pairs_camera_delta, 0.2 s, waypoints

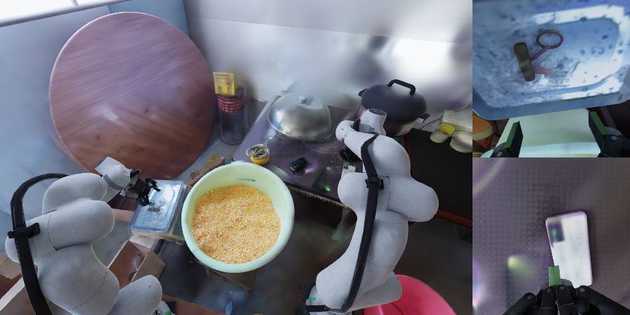R 616 37 1097, 2 69 73, 86 35 -36, 0. L -451 229 1114, 49 61 63, 10 -76 65, 87. Camera 1517, -3 -69 -73

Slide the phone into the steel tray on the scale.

R: position x=+0 y=+0 z=+0 rotation rx=-0.1 ry=+0.0 rz=-0.1 grip=+40 | L: position x=+0 y=+0 z=+0 rotation rx=+0.0 ry=-0.1 rz=-0.1 grip=+1
